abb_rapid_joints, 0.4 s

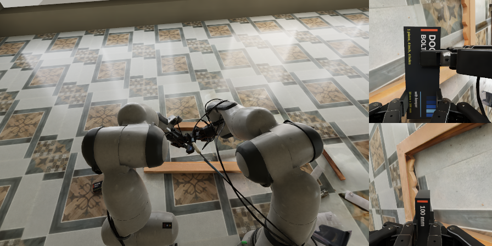R joints 43 17 -24 -128 81 134 -38, 522 64 154, 10 70 -71, -9 -70 -71, 18. L joints 3 11 -3 -134 -54 122 47, 465 83 152, -10 -70 -71, -9 -70 71, 44. Camera -127 70 1091, 63 4 -77, 4 -100 -2
T_ROB_R: MoveAbsJ [43.1,17.1,-24.4,-128.0,81.2,134.4,-37.9], vmax, fine, tool0;
T_ROB_R: g_MoveTo 18.4;
T_ROB_L: MoveAbsJ [2.9,10.6,-3.1,-134.2,-54.5,121.8,46.6], vmax, fine, tool0;
T_ROB_L: g_MoveTo 44.1;

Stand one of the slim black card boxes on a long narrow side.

T_ROB_R: MoveAbsJ [43.1,16.7,-24.2,-128.2,81.2,134.3,-37.6], vmax, fine, tool0;
T_ROB_R: g_MoveTo 10.5;
T_ROB_L: MoveAbsJ [2.9,10.6,-3.3,-134.5,-54.7,122.0,46.9], vmax, fine, tool0;
T_ROB_L: g_MoveTo 89.2;
